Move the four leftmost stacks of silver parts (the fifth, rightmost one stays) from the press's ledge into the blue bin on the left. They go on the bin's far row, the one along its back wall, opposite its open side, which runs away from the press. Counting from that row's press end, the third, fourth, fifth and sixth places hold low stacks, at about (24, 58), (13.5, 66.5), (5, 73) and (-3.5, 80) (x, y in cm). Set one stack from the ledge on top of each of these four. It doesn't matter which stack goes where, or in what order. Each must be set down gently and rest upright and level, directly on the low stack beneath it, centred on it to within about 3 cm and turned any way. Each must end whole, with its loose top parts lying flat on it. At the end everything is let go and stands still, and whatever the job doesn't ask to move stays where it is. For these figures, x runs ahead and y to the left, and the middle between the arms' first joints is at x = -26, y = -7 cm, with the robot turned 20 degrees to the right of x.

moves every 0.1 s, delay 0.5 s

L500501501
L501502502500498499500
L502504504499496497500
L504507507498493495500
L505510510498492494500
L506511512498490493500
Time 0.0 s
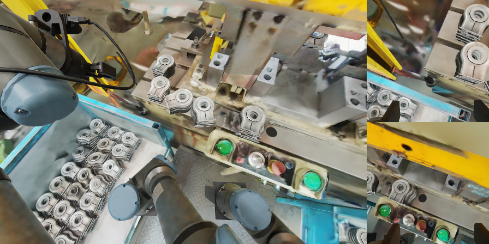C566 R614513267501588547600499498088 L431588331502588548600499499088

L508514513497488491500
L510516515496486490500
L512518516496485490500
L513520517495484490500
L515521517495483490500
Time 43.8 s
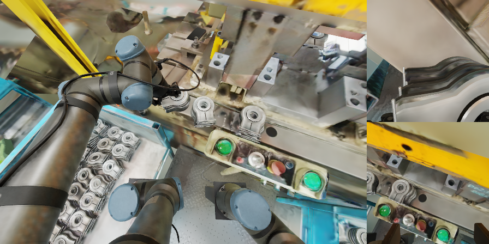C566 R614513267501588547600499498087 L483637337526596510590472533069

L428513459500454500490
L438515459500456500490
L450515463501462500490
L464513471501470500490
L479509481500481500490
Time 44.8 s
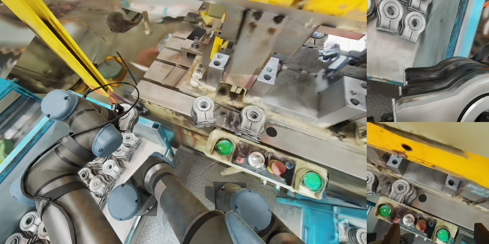C566 R614513267501588547600499498087 L428644312502596528507472596069

hold
L496501501500499500490
L484502504500496500490
L466504507499492499490
L447506509499488499490
L430510508500485500490
L414516504500481501490
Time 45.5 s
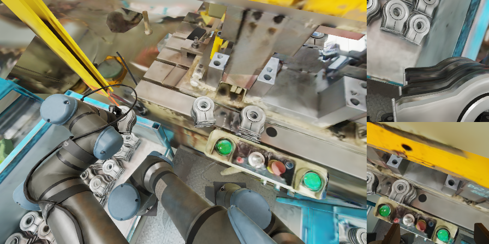C566 R614513267501588547600499498087 L426645311501596528503472596069

L401523497500479500490
L391530488500476500490
L386537475500475500490
L384545461500474500490
L386553447500473500490
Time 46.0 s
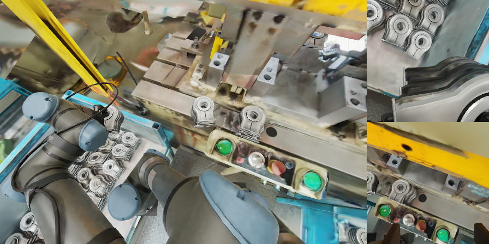C566 R614513267501588547600499498087 L406648314497596528487472595069

L393561434500473500490
L404566424500473500490
L417569416500474499490
L433570413500475500490
L447568415500477500490
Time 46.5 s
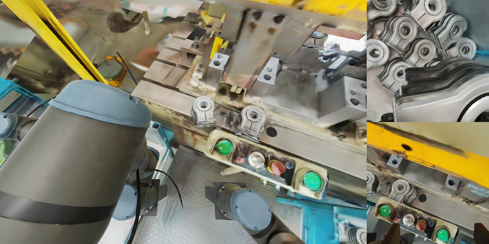C566 R614513267501588547600499498087 L356664303486596524453472583069

L462564420500479500490
L473557429500482500490
L484548440500485500490
L490536455500489500490
L495522472500494500490
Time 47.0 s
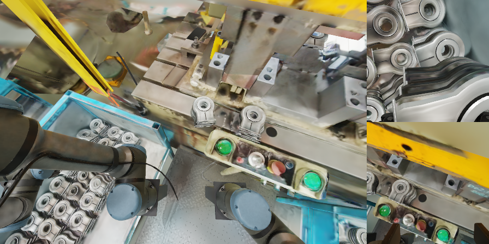C566 R614513267501588547600499498087 L317694268478596517423472557069

L498509488
L499502497
hold
hold
hold
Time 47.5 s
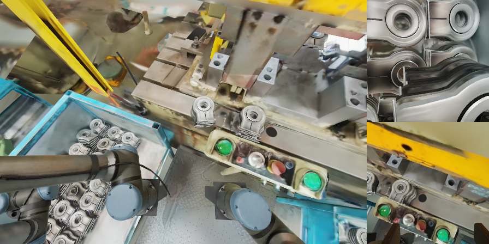C566 R614513267501588547600499498087 L308716241474596511412472538069

hold
L496505502
L493510503
L490513505
L491513504
L490512505
L490513504
L490512505
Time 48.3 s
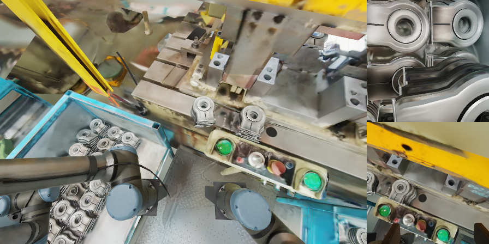C566 R614513267501588547600499498087 L306719238474596511411472536069

L493510503
L492510503
L491511503
L490513505
L491513505
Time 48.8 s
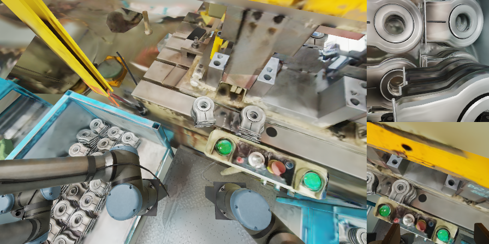C566 R614513267501588547600499498087 L302725240474596511411472536069

L490513504
L490513504
L490512504
L492510504
L494509502
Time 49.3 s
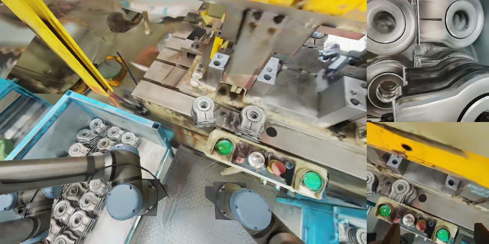C566 R614513267501588547600499498087 L298729242474596511411472536069

L496510502
L498509501
L499507501
L500503500
hold
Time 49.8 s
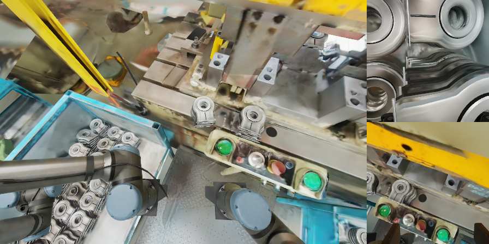C566 R614513267501588547600499498087 L294735244474596511411472536069

L500501500500500500514
L500501500500500500514
L500501500500500500514
L501501500500500499507
hold
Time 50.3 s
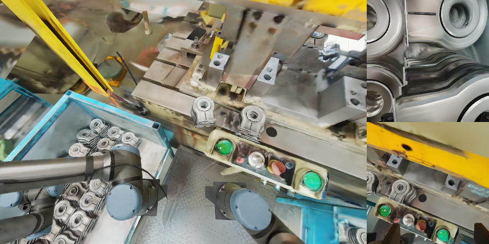C566 R614513267501588547600499498087 L293738244474596511411472536069

hold
hold
hold
hold
hold
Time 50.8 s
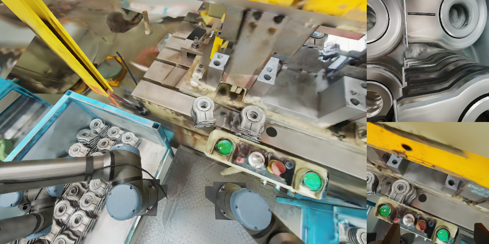C566 R614513267501588547600499498087 L293738244474596511411472536083

hold
L501495500498500496500
L502489500497500493500
L498487500495500490500
L496491500495499489500
L496490500497500492500
L498485500499500497500
L499482500
L500482499
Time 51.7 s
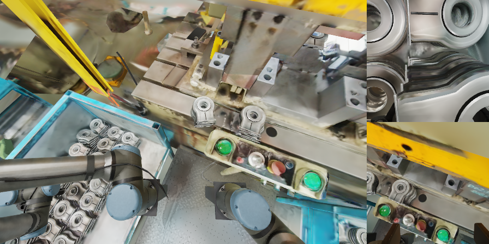C566 R614513267501588547600499498087 L294736244481598508409479537083

L500483499
L500482499
L500482499
L501482499
L500488499
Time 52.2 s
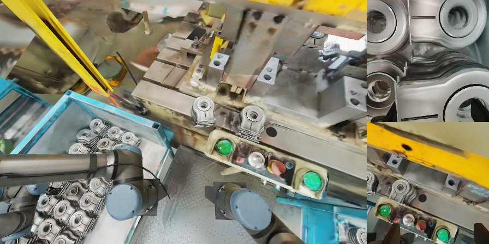C566 R614513267501588547600499498087 L293731244489599505408488537083

L500494499
L500498499
L499498499
hold
hold
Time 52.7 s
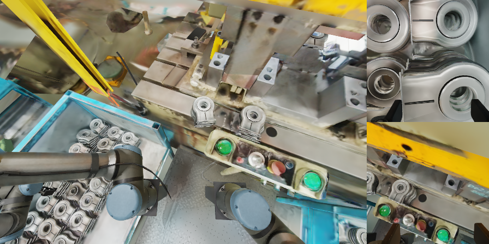C566 R614513267501588547600499498087 L293723244489599505408488537083

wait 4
L501497502
L504487509500502500500
L510472521500504501500
L518456533501506501500
L526444542501508501500
L535435549501510502500
L545430555501511502500
L558427558502512502500
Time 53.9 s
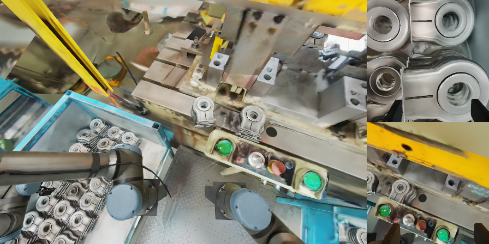C566 R614513267501588547600499498087 L293721244488599505408487537083

L569428558502513502500
L580432556502514503500
L588439552502515503500
L595447546502515502500
L599456539502515502500
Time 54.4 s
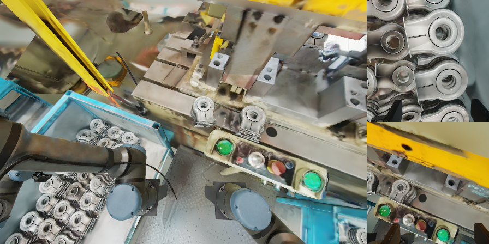C566 R614513267501588547600499498087 L308692266487599508415484550083

L600466531502514502500
L598476524503514502500
L592485517503513502500
L584493511502512502500
L574499506502511502500
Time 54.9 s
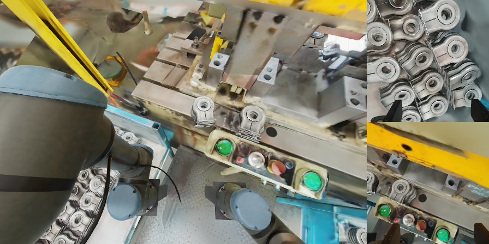C566 R614513267501588547600499498087 L342665288485598514427480566083

L563503503501510501500
L551505501502508501500
L537505500501506500500
L522504500501503500500
L510503500
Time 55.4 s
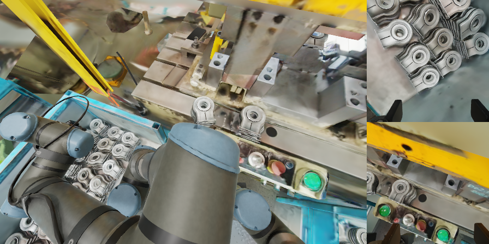C566 R614513267501588547600499498087 L388654299486597521445474579083

L503502500
hold
hold
hold
L502500501
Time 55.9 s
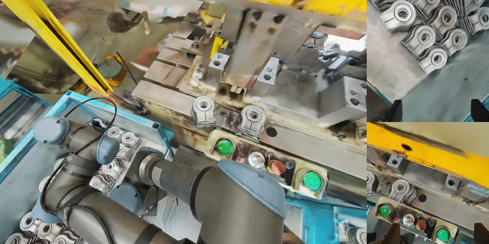C566 R614513267501588547600499498087 L406655299487596525453472584083

L504498504499501500500
L509495508499502500500
L513492513499503499500
L519489517499503499500
L524487521499504499500
L529485524499505499500
L534483527498506499500
L540482529498506499500
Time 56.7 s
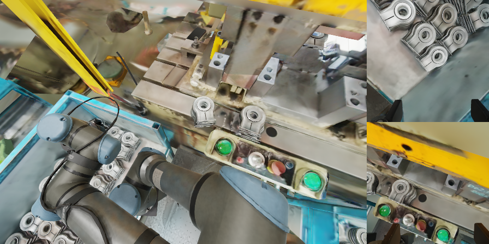C566 R614513267501588547600499498087 L409655301487596524455473585083

L546482529498506500500
L552481529499506500500
L557480529499507500500
L563480527499507500500
L568481524499507501500
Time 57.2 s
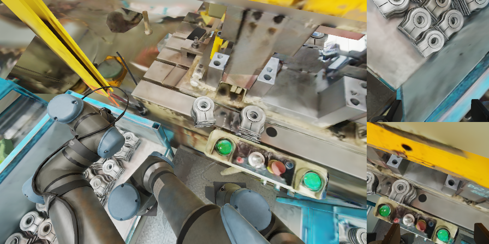C566 R614513267501588547600499498087 L421648312491597523461475589083

L573482519500507501500
L577483515500507501500
L579484509501507500500
L580485504501507501500
L579486498502507500500
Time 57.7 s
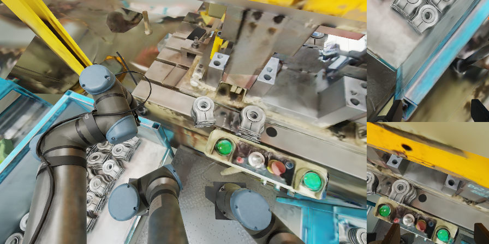C566 R614513267501588547600499498087 L446639324493597522470477593083

L578487494502506500500
L573488489502506500500
L568490485502505500500
L560491483502505500500
L552493483501504499500
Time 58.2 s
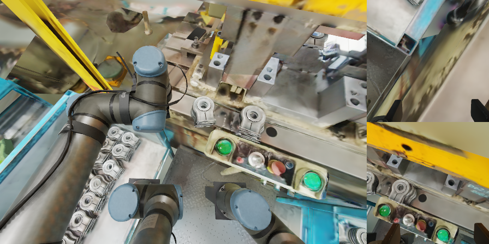C566 R614513267501588547600499498087 L481632330494597523481476595083

L542494485501503500500
L531496487501502500500
L519498491
L509499496
L503500500
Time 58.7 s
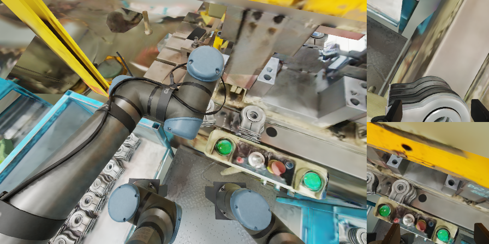C566 R614513267501588547600499498087 L512627324497596527489473596083

hold
hold
hold
L498505500500503500500
L496510500500505500500
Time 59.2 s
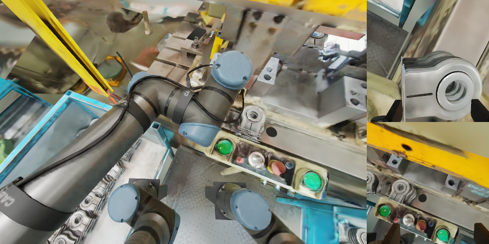C566 R614513267501588547600499498087 L523626320497596528491472596083

L496516500500505500500
L498516500
L500517500
L500517499
L500518499
L499518499
L500518500
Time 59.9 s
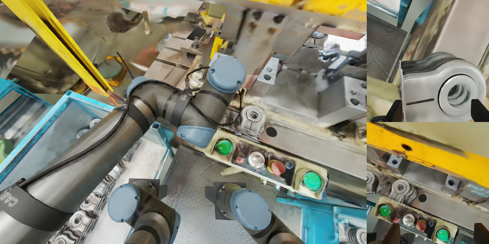C566 R614513267501588547600499498087 L522629320499596528496472596083

L500517500
L500512500
L500512499
L500512499
L500514499
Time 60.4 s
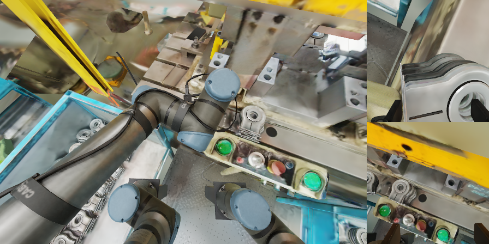C566 R614513267501588547600499498087 L522637320499596528496472596083

L500512500
L500509500
L499506499
L499502499
L499501499500500500460
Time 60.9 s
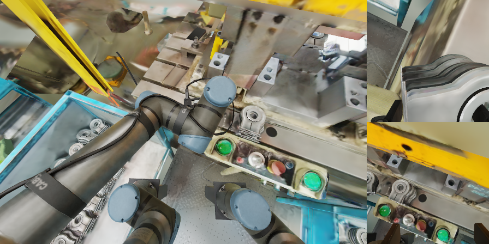C566 R614513267501588547600499498087 L522643320499596528496472596083

L500500500500500500460
L500500500500500500460
L500502499499500500460
L500502499499500500460
L500502499499500500460
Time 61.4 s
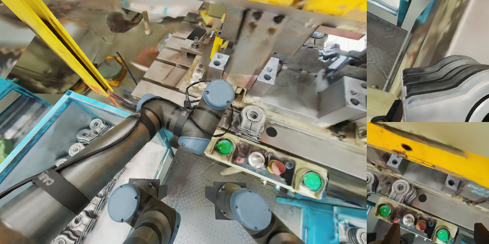C566 R614513267501588547600499498087 L522645320499596528496472596082

L500502499
L500502499
L500502499
L500502499
L499498499
